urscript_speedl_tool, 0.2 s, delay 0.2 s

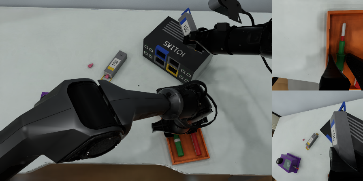R 149 514 427, -55 64 54, 82 53 21, 24. L 116 687 245, -2 100 8, 98 1 18, 31. Camera 707, 1 88 48, 100 -1 0

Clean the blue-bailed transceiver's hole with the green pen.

speedl(in_tool([0.000, 0.000, 0.000, 0.00, 0.00, 0.00]), a=5) # right
rq_move(255) # right
speedl(in_tool([-0.001, 0.002, 0.000, 0.03, -0.02, 0.04]), a=5) # left
rq_move(173) # left
